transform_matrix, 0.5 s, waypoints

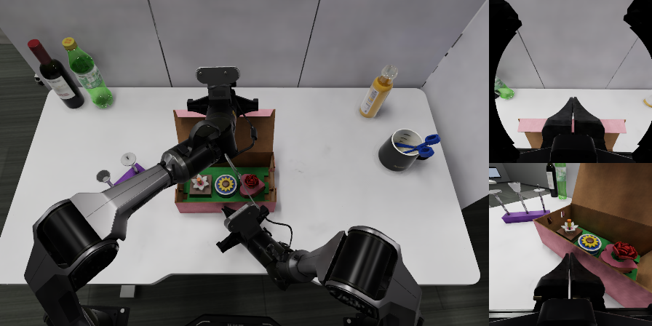R 260 33 59, 68 61 -42, 66 -75 -2, 0. L 474 38 259, 87 1 -49, 1 -100 1, 0. Camera -7 -13 853, 45 1 -89, 2 -100 0
right matrix: 0.323 0.662 0.677 0.260 0.267 -0.750 0.606 0.033 0.908 -0.015 -0.419 0.059; gripper: 0.000
left matrix: 0.491 0.013 0.871 0.474 0.011 -1.000 0.009 0.038 0.871 0.006 -0.491 0.259; gripper: 0.000

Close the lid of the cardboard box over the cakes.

left matrix: 0.521 -0.063 0.851 0.478 -0.054 -0.998 -0.041 0.040 0.852 -0.025 -0.523 0.252
